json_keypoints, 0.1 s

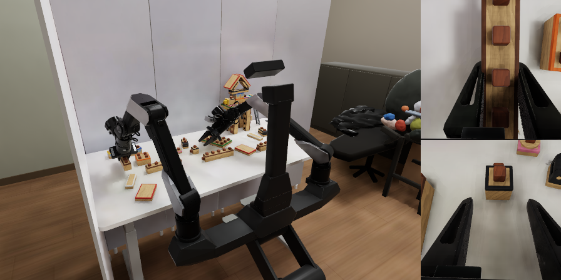R 442 31 52, 1 87 -50, 100 -1 0, 50. L 449 434 61, 60 -1 -80, -1 -100 1, 31. Camera -638 602 613, 79 -45 -41, -49 -87 0
{"right": {"points": [440.7, -72.7, 112.2, 406.6, 31.6, 52.3, 476.9, 30.7, 51.9]}, "left": {"points": [377.1, 435.8, 156.6, 449.0, 408.6, 60.9, 449.6, 459.9, 60.6]}}

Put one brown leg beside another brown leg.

{"right": {"points": [440.6, -72.7, 112.1, 405.8, 31.7, 52.3, 477.7, 30.7, 51.9]}, "left": {"points": [361.9, 432.5, 169.1, 431.9, 411.0, 73.5, 435.1, 430.7, 73.5]}}
